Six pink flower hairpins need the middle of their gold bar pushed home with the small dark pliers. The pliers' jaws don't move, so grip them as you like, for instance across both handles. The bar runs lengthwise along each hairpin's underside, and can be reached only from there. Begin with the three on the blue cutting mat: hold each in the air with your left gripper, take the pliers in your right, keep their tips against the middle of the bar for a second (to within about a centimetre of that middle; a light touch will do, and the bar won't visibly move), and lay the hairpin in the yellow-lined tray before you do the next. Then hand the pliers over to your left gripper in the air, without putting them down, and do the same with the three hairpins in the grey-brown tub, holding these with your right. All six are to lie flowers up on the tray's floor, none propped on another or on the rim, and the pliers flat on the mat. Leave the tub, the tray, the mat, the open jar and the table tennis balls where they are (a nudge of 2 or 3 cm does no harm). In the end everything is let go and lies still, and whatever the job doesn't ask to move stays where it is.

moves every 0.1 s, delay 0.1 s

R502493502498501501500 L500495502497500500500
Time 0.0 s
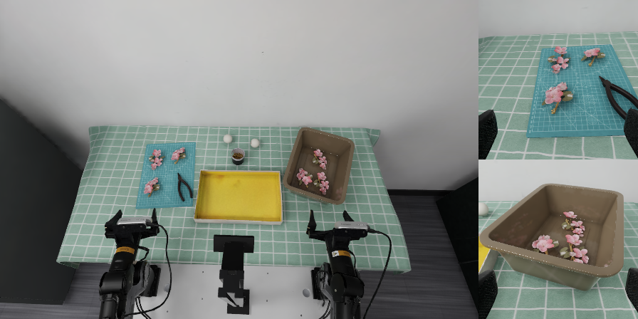C559 R570694318505530595600496496100 L417693320490536593599509507100

R503486504496502502500 L501490503495501501500
R508470513491505505500 L502480511489502501500
R512459521488507507500 L503472517484503502500
R513459528487508508500 L503472524482504502500
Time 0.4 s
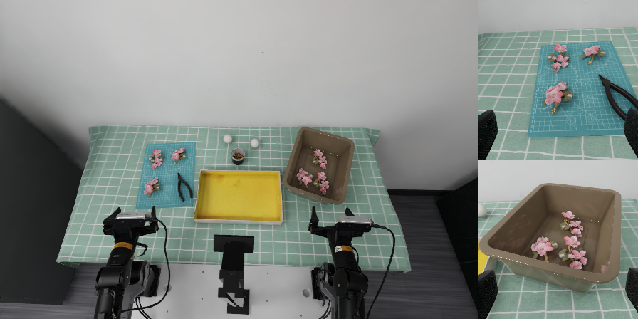C559 R572686321507538592600499493100 L417688322490545589599510506100

R512465531488507508500 L502476528482504502500
R510474530489507506500 L502483529483505501500
R502480532489503504500 L501489533483505500478
R493483534490500503500 L500493538483504499478
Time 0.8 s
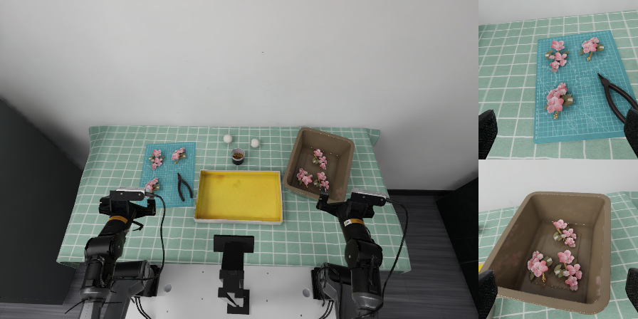C559 R575676330509548587599507486100 L417681330491559580599514500094

R490486534491498502500 L500495539484503499490
R482490532492496502500 L498501539485503499500
R476493532492494501500 L497506540485503499500
R471495532493492501500 L495509541485503499500
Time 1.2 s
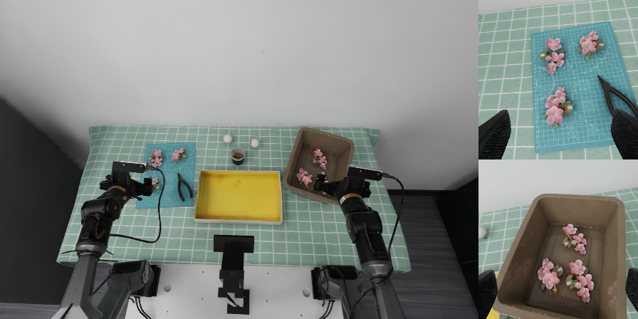C559 R571671341505556583599509488100 L416679343494572569599513494079

R480497522495495500500 L497507528489502499500
R478499520495495500466 L497512527490501498500
R473501522495494500466 L496516530489502498500
R467499527495493500480 L495519536488502498500
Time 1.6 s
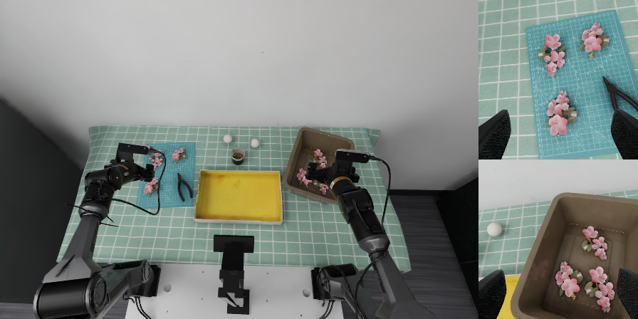C559 R563669349498561579599510494078 L415682354495581558599512490079

R476501520496495499500 L497515526491502498500
R475503518496495499500 L497518524491502498500
R471503519496495498500 L496523527490502497500
R464504522495494498500 L495527532489502497500
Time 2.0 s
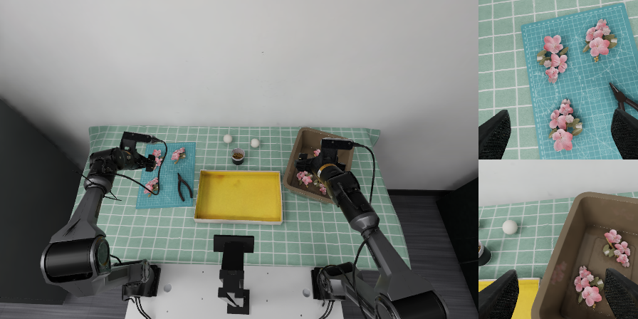C559 R553670357492565575599510501067 L413689365497588548599510487079

R474504516497496499500 L497521522492501497500
R474505515497496499500 L498523520492501497500
R469507515497495498500 L497527521491502497500
R462507518496494498500 L495533526490502497500
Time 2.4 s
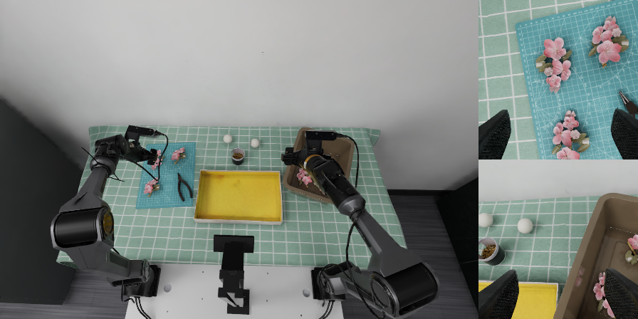C559 R544671362489568573599510505067 L411695372499591540599508485079

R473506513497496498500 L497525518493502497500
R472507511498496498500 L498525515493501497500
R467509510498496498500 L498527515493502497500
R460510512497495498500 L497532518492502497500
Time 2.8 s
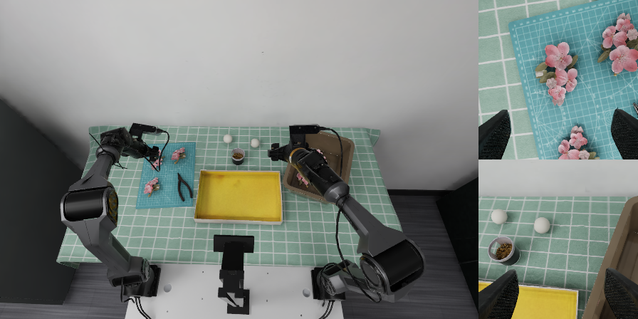C559 R534673367486570570599509510067 L409704379501594533598505482079

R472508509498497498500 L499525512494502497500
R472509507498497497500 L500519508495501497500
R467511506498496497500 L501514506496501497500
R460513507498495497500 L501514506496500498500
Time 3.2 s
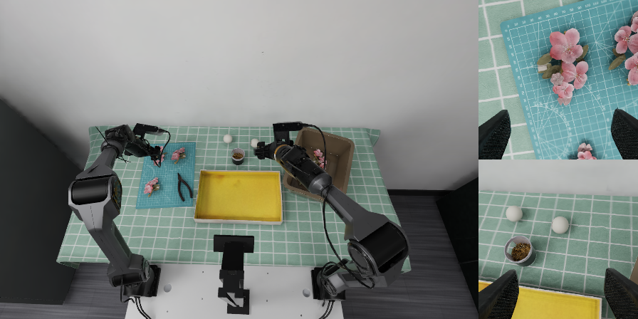C559 R523676370484572568599508514067 L408712383503596527598502480079

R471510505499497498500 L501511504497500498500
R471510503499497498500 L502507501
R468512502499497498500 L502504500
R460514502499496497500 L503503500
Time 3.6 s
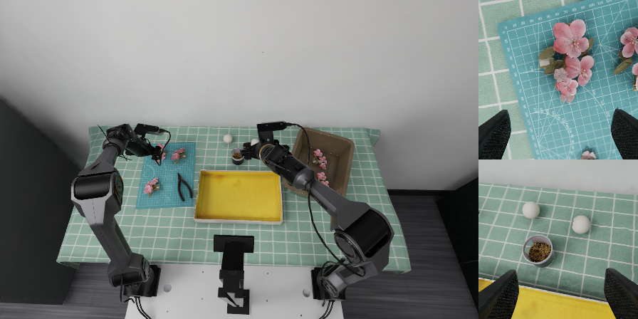C559 R512680372482573566598507519067 L408714384504597525598501480079

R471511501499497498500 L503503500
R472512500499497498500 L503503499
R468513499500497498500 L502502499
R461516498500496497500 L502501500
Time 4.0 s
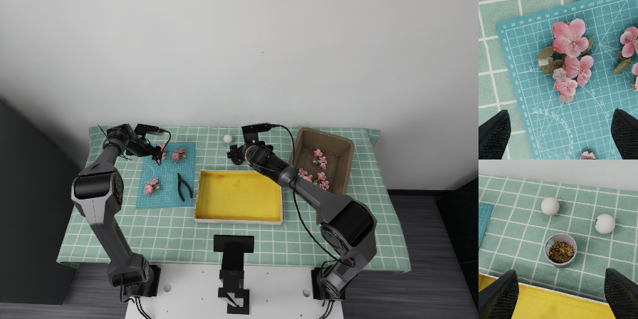C559 R502684372480574564597507522067 L408715384504597524598501480079

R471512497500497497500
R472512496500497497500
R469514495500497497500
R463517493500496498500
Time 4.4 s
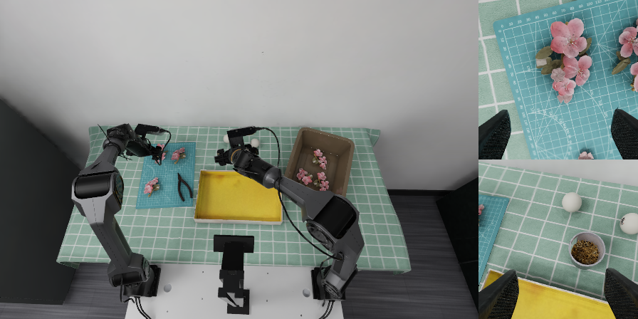C559 R491688371479575563596505526067 L408715384505597524598500481079

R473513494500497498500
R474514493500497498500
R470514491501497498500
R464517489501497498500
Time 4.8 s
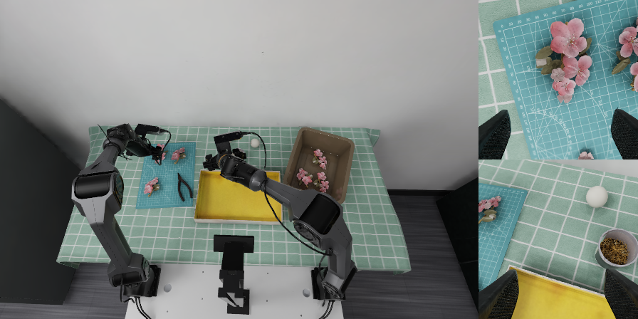C559 R481693369478575562595504530067 L408715384505597524598500480079

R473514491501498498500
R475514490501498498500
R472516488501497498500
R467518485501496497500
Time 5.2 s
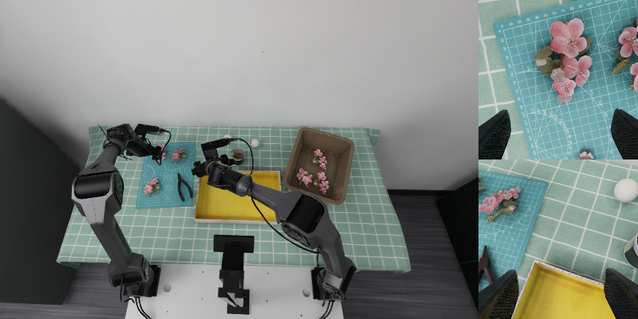C559 R471698366476575562594503533067 L408715384505597524598500480079

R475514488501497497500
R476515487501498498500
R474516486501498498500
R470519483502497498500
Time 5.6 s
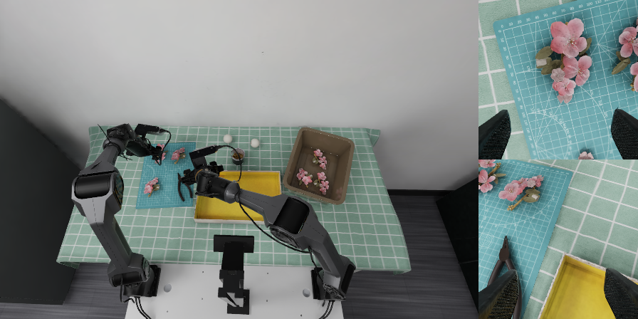C559 R461703362475575561593502536067 L408715384505597524598500480079

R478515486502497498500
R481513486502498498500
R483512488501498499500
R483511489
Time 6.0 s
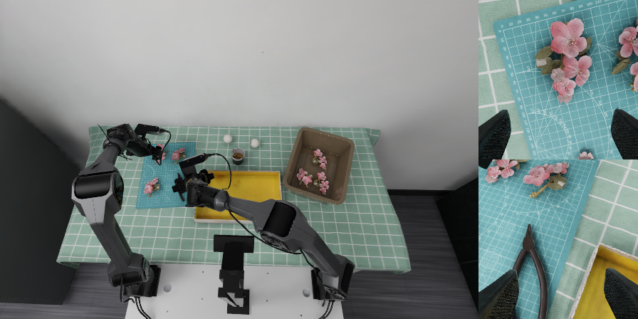C559 R453708357473575561592501539067 L408715384505597524598500480079

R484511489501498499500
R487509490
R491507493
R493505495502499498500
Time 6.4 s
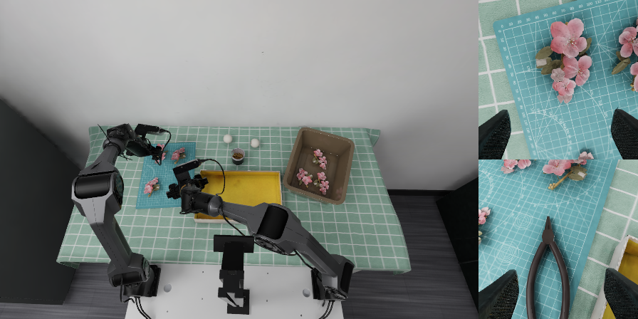C559 R448712353472575560591501541067 L408715384505597524598500480079

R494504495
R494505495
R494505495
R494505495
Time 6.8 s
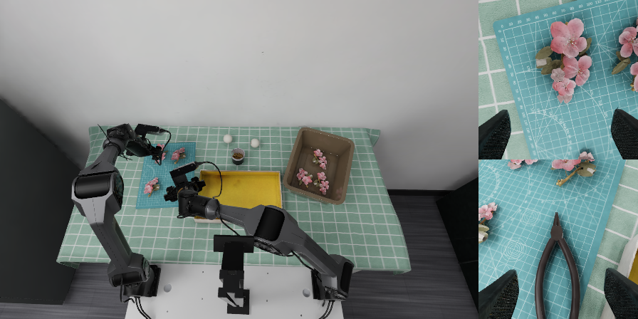C559 R445713352472574560591501542067 L408715384505597524598500480079

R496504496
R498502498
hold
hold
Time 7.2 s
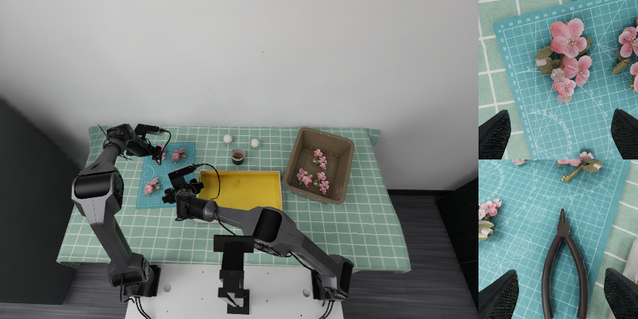C559 R444714350472574560591500542067 L408715384505597524598500480079

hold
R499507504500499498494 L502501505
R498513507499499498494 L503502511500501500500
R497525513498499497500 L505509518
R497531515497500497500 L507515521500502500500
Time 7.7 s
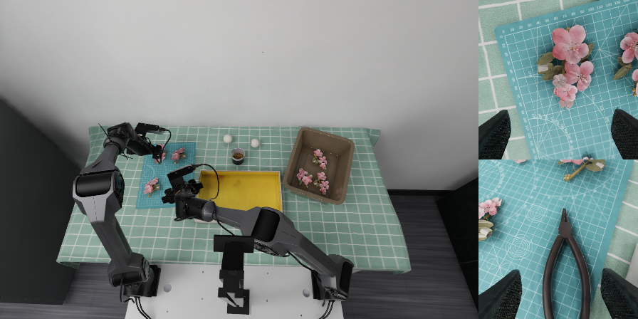C559 R443716351472575560590499543062 L408715387505597524598500480079

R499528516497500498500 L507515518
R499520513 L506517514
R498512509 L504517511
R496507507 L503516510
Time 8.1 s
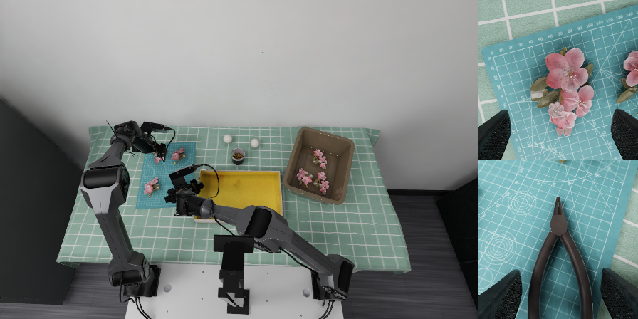C559 R443725355475577558591497542062 L410721392506597523598499478079

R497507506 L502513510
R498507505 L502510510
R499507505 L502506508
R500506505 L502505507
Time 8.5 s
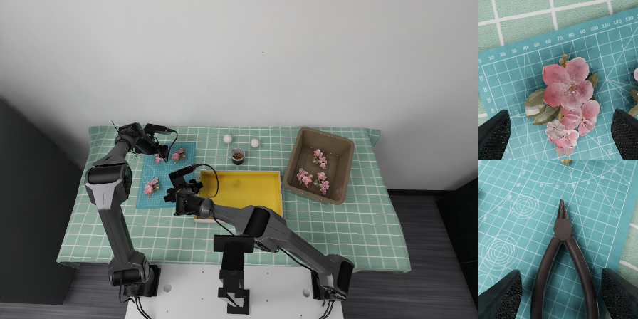C559 R442726356474577558591498542061 L411726393506597522597499478079

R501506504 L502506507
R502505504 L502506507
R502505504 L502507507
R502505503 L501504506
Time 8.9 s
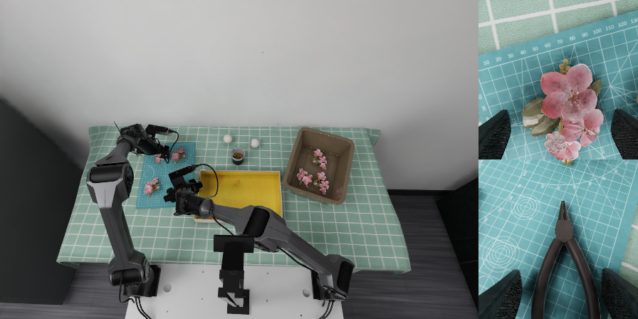C559 R442726356474577558590499543061 L411729394506597522597499478079

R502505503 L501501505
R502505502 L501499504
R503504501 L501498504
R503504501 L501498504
